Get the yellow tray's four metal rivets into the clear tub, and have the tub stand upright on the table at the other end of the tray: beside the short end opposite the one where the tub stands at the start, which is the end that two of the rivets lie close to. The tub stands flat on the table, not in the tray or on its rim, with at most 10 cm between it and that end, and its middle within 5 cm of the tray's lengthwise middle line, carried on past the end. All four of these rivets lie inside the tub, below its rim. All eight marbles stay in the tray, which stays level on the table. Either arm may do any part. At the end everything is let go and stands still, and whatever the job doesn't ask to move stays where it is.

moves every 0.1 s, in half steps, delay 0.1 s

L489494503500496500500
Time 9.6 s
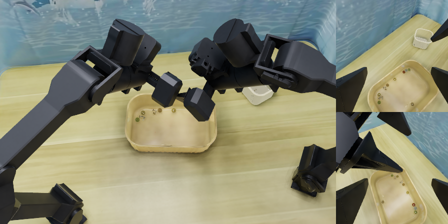C562 R502669354431565532540498592087 L490670365548567557577500436086

L455480510500486500500
L410460514501474499500
L370444507504464498500
L344438491504456498500
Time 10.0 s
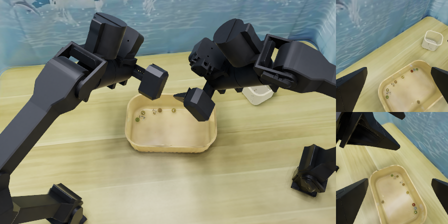C562 R502669354431565532540498592086 L477665367540566563585500447086

L335434469504450498500
L340438443506446500500
L354446421504448501500
L379458409503452500500
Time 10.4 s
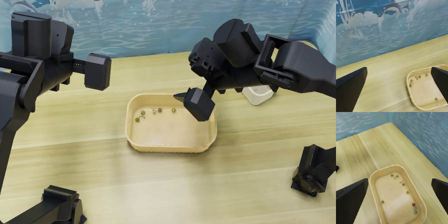C562 R502669354431565532540498592086 L441651357511564576599501484086

L409468413503458500500
L441480426503468500500
L467488453501480501500
L489494479501492501500
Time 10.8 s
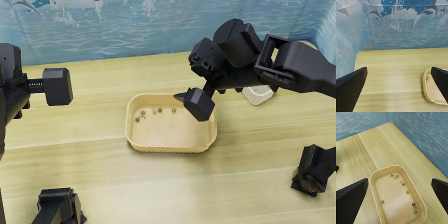C562 R502669354431565532540498592086 L427646342494563578600501507086

L500496494
hold
hold
hold
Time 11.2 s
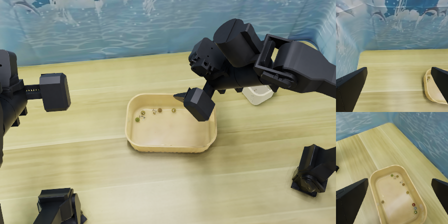C562 R502669354431565532540498592086 L427645341493561579600502507086

R509510511500504497500
R532538539497514492500
R566574573495528485500
R602602593491540478500
R630618592488546475500
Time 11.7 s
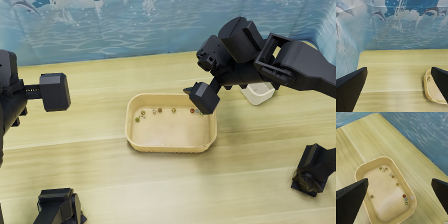C562 R512679365441571539552497585086 L427645341493561579600502507086

R651626578485550475500
R653622556484550477500
R640608529484544479500
R612586509484534485500
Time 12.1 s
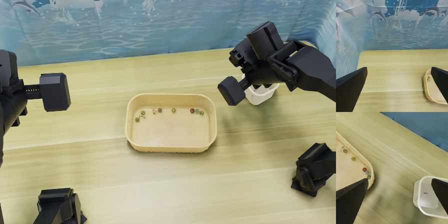C562 R541703378468583546577494563086 L427645341493561579600502508086

R569552502491520492500
R528520499497508497500
R503502500
hold
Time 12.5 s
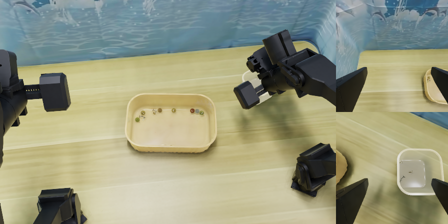C562 R553711379479587545584493553086 L427645341493561579600502508086

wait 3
R499510504500500500495
R496522510500500500495
R495524512500500500492
R496522513500500500492
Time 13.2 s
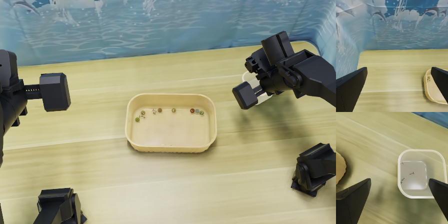C562 R552714380479587545584493554079 L427645341493561579600502508086

R496524513499500499495
R495528514500500500492
R495526514500500500492
R497518509500500500492
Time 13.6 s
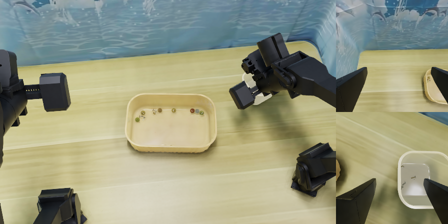C562 R551719383479587545584493554061 L427645341493561579600502508086

R496518507500500500492
R495522512500502500492
R496522510499500499492
R497514506500500500492
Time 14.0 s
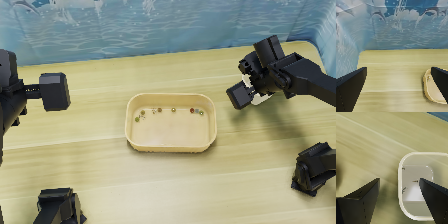C562 R550723385479587545584493553049 L427645341493561579600502508086

R499510504500500500492
R500506503500500500492
R499502501500500500492
R500500500500500500492
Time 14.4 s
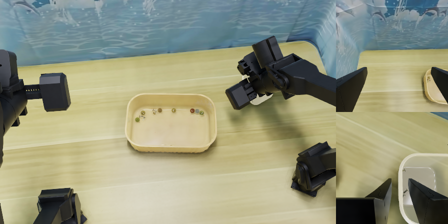C562 R550724386479587545584493553033 L427645341493561579600502508086

R500500500500500500492
R500500500500500500492
R500500500500500500495
R500500500500500500492
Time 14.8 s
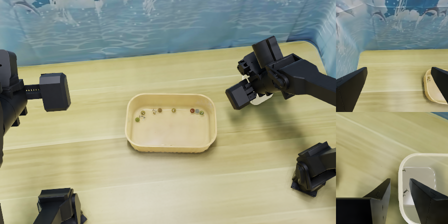C562 R550724386479587545584493553016 L427645341493561579600502508086

R500500500500500500495
R500500500500500500495
R501502499500500500495
hold
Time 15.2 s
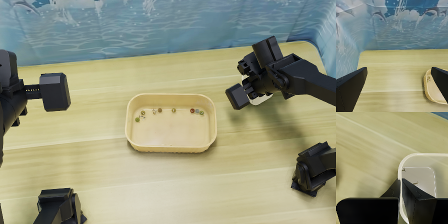C562 R550724386479587545584493553000 L427645341493561579600502508086

hold
hold
R500488500
R500476500
R499468501
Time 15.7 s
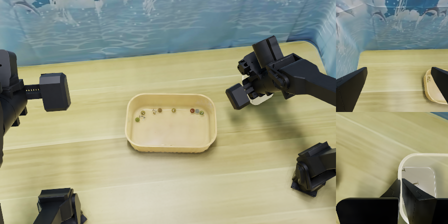C562 R550723385479587545584493553000 L427645341493561579600502508086

R500468500
R499480501
R499480501
R500474500
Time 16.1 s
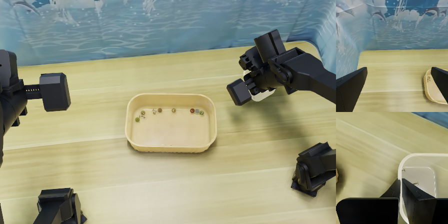C562 R550718385479587545584493553000 L427645341493561579600502508086

R500468500
R500468500
R500468500
R500468500
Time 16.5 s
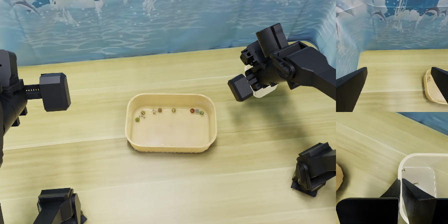C562 R550713385479587545584493553000 L427645341493561579600502508086

R500472500
R499470501
R500470500
R500466500
